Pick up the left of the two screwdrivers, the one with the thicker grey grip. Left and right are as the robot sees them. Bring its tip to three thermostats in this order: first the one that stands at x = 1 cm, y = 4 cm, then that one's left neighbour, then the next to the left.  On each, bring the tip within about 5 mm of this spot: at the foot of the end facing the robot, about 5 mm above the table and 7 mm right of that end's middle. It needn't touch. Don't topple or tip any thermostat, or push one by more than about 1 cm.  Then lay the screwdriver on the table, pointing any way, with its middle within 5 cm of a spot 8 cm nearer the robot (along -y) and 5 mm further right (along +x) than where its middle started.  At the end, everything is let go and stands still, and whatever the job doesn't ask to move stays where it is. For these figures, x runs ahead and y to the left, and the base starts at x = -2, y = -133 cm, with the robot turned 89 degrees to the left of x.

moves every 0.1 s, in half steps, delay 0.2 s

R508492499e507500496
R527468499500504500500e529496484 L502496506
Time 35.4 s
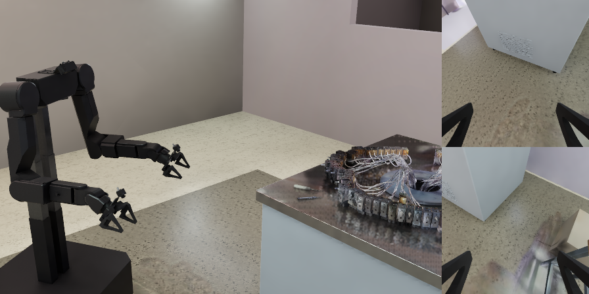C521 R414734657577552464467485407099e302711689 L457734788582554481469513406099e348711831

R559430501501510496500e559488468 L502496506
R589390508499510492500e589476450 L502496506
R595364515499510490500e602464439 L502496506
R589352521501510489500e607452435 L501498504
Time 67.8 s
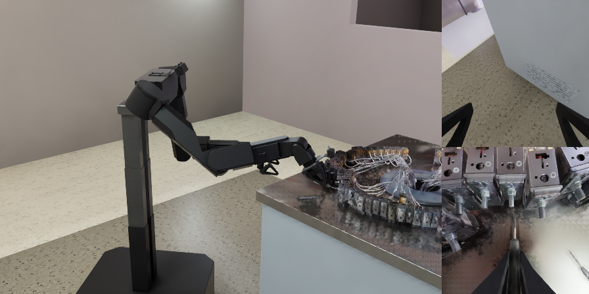C521 R602697672558579479465501406012e499669668 L570734800584554495486513402099e454711823

R509510495
R512508496
R511504494
R511502494
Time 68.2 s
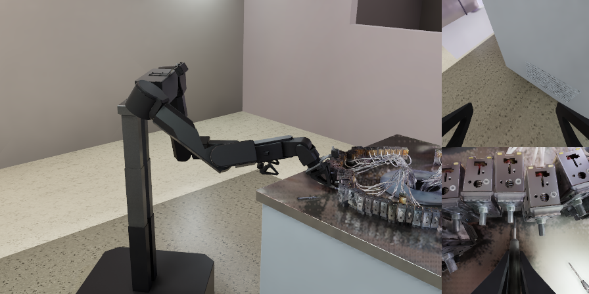C521 R604698671558579479465501406012e501667669 L570734800584554495486513402099e454711823

R509502495
R506504497
R504502497
hold
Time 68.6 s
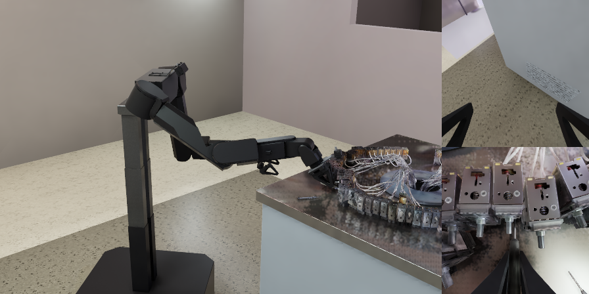C521 R606698670557579479465500406012e502665669 L570734800584554495486513402099e454711823

hold
hold
hold
R498506502
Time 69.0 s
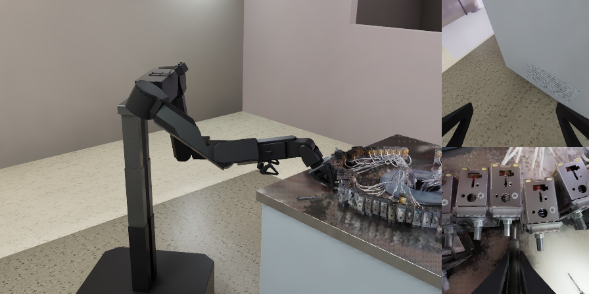C521 R606698670558579479465500406012e502665670 L570734800584554495486513402099e454711823

R494512503500500502490
R488512504
R484512504
R479506507500496500490
R472504504498490500490
R469504509498484498490
R469504509495482497490
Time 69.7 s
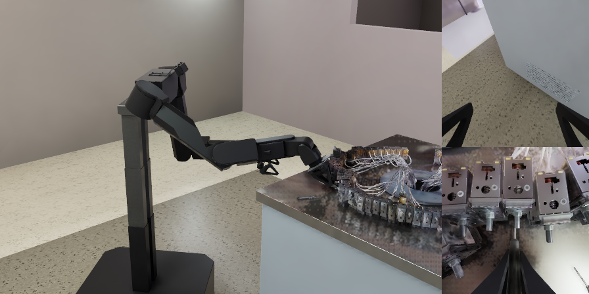C521 R603697674558579483470502405012e500667668 L570734800584554495486513402099e454711823

R483508521496488499490
R496510527498494500490
R498508516
R504510512
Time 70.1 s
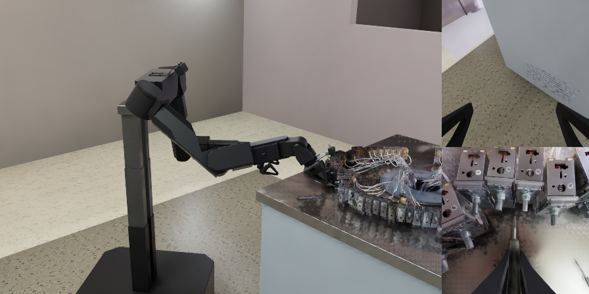C521 R601697675560578486475502403012e497670666 L570734800584554495486513402099e454711823

R511510504
R510508501
R510504499
R510504497
